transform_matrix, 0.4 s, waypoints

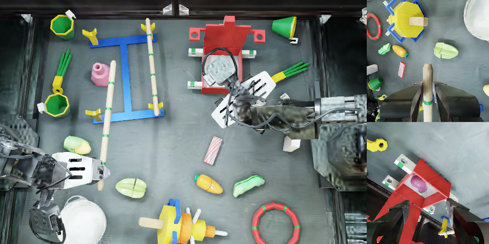R 131 -147 130, 53 9 -84, -57 77 -27, 49. L -76 147 206, -3 -48 -88, 5 88 -48, 9. Camera -151 -21 908, 26 0 -97, 0 -100 0
right matrix: -0.626 -0.574 0.528 0.131 -0.630 0.771 0.092 -0.147 -0.460 -0.275 -0.844 0.130; gripper: 0.049
left matrix: -0.999 0.046 -0.028 -0.076 0.054 0.877 -0.477 0.147 0.002 -0.477 -0.879 0.206; gripper: 0.009

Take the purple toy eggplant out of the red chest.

right matrix: -0.345 -0.804 0.485 0.147 -0.910 0.412 0.036 -0.146 -0.229 -0.429 -0.874 0.124
left matrix: -0.999 0.046 -0.028 -0.076 0.054 0.877 -0.478 0.146 0.003 -0.479 -0.878 0.206; gripper: 0.000
